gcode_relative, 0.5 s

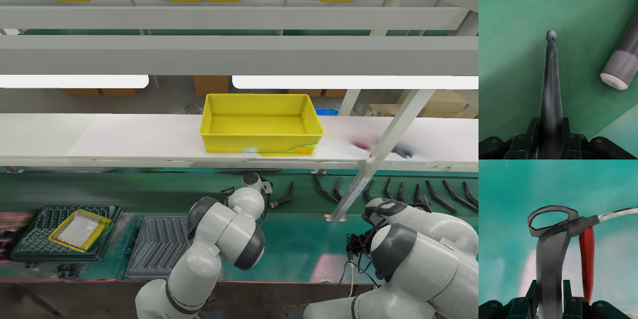R 299 -461 110, -1 39 -92, -31 -88 -37, 27. L 584 -46 44, 23 -17 -96, -58 -81 0, 25. Camera -68 53 1106, 68 0 -73, 1 -100 0

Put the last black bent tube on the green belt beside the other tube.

T1 G91 G1 X10.8 Y-64.8 Z-23.7 A-10.3 B1.8 C-2.0 S0.4
T2 G91 G1 X42.6 Y-35.0 Z-2.8 A0.0 B-0.1 C6.9 S0.0
